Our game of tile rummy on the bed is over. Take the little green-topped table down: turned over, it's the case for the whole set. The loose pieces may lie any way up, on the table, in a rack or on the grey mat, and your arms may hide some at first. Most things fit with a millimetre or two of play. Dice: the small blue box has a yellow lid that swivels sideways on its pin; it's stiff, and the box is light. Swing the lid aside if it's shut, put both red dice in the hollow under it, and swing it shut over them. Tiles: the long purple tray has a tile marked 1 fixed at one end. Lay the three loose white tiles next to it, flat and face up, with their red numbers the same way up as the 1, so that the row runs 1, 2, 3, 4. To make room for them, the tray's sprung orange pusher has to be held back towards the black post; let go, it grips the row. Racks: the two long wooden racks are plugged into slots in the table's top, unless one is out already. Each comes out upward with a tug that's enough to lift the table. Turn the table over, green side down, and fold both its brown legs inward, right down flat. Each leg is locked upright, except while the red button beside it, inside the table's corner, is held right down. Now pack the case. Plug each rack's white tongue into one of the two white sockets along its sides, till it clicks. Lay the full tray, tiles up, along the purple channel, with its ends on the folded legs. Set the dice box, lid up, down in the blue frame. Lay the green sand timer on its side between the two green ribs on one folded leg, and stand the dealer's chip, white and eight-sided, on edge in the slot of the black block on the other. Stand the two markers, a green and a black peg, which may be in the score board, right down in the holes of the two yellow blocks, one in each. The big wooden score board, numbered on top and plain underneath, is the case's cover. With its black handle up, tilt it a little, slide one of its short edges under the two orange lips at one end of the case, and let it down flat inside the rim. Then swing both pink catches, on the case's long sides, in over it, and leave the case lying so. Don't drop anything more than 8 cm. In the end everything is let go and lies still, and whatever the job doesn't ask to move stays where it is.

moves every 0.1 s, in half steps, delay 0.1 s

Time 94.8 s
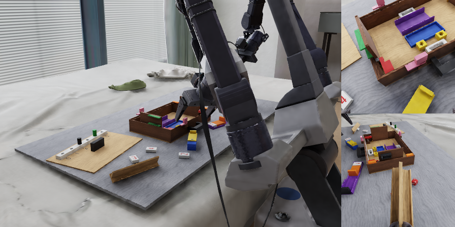C520 R567573590441567456440500580003 L518588480465586537587515548094

L469496471489526502500
L470496489489528502500
L469498499487528503500
L464498515487526503500
L463496527489528502500
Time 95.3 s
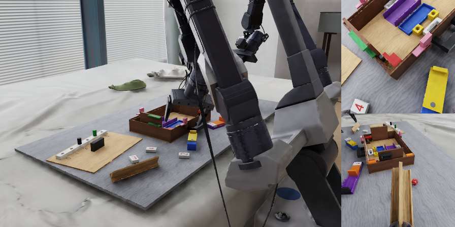C520 R567573590441567456440500580003 L512588476474590535596521518094

L455496537489528502500
L450498542487528503500
L446498550489526504500
L453502547490522500500
L459504540492518500500
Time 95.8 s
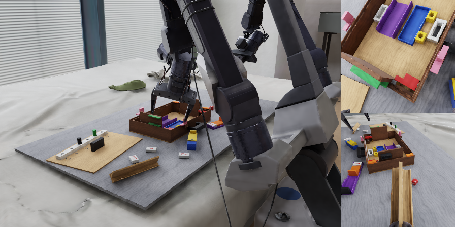C520 R567573590441567456440500580003 L502587485481593531597523490094

L477504522496508501500
L482504517496506501500
L484502517494510499500
L479500522496510499500
L482500517496508501500
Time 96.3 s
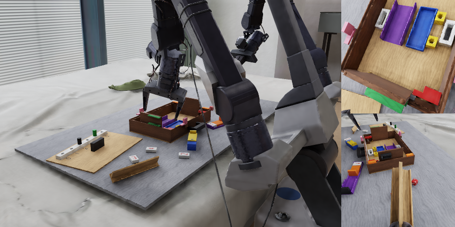C520 R567573590441567456440500580003 L496588491484595528595523479094

L487502514496506501500
L489502512
L487502512498504500500
L488502510498506500500
L487502512498506500500
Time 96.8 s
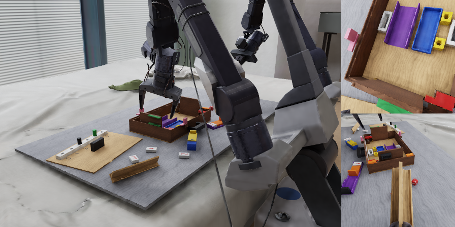C520 R567573590441567456440500580003 L493588494485595527594523473094

L494502507
hold
hold
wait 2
L500518500
L500534500
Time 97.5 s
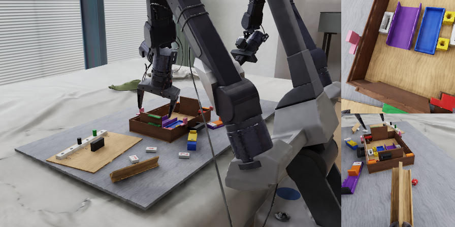C520 R567573590441567456440500580003 L492588496485595526593522471094

L498546498
L501550494
L501538494
L503528495498500502500
L502520498
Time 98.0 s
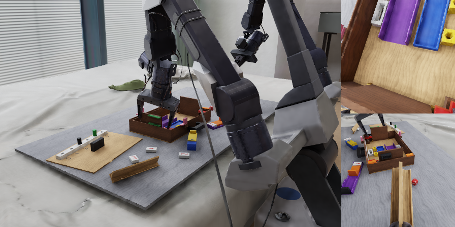C520 R567573590441567456440500580003 L491597496485595527593522471094

L502520498502500502500
L502516498
L503510495
L502506498498510500500
L505506503498518500500
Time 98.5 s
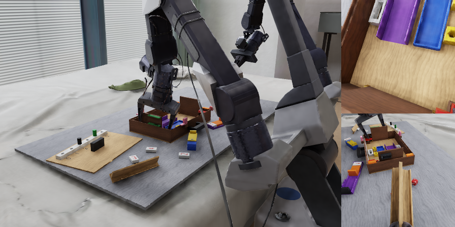C520 R567573590441567456440500580003 L492599496484595528592524470094

L503506503498520500500
L505506503498522500500
L505506503498522500500
L503508503498522500500
L502508498498512500500
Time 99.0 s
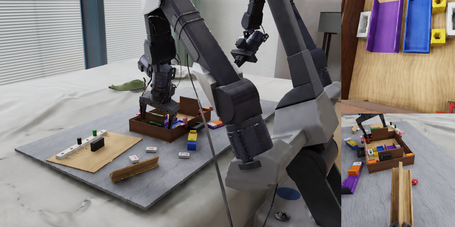C520 R567573590441567456440500580003 L493599498489594531585525453094

L501508496
L504500501492508490500
L507494508485514482500
L509496514482512478500
L514500521483508476500
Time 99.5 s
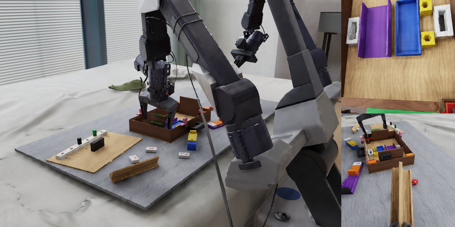C520 R567573590441567456440500580003 L494598499500597525582515444094

L516516528488504481500
L518530531490500488500
L522544523492498490500
L521548517493496492500
L516536503497498495500
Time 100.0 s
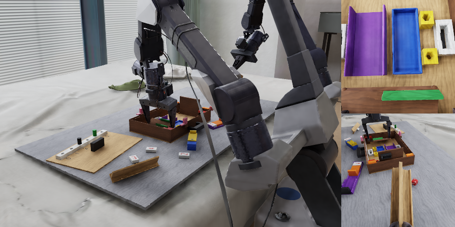C520 R567573590441567456440500580003 L496603505512598516582500443094

L511524496
L508514492
L506516489
L508514490
L508514492
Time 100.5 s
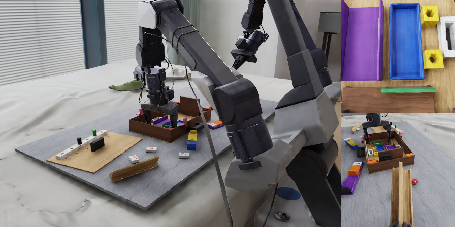C520 R567573590441567456440500580003 L497606505512598517583500444094

L505486497
L503460503
L503422507
L499394514
L497422514
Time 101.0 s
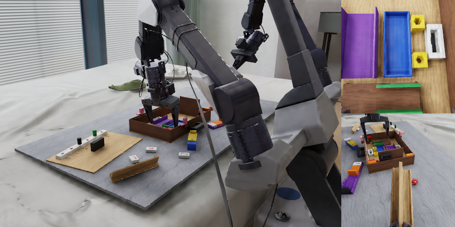C520 R567573590441567456440500580003 L499599504515598513582495443094

L496466509
L500496500
L503502497
L503502497
L503500497
L502500498
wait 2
R493484476505492495498 L487488477
R486466452512484490498 L472478457
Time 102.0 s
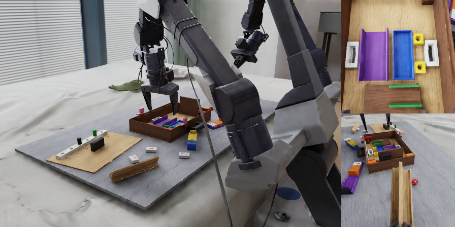C520 R567574590442568456440501580003 L498591506514598516582498443094

R482460453511482494498 L470476459
R479472446513482497498 L469474465
R480492434514482493498 L472474461
R478494422515478495498 L467474456
R476490421515478495498 L477482475
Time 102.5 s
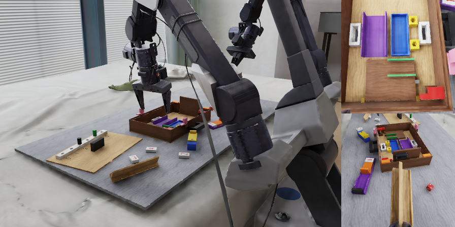C520 R563570578454578457431500572003 L491586496514598515582497443094

R476490421515478495498 L490492490
R476490421515478495498
R465492427513482497498
R454492431512484501498
R452494436510484500498
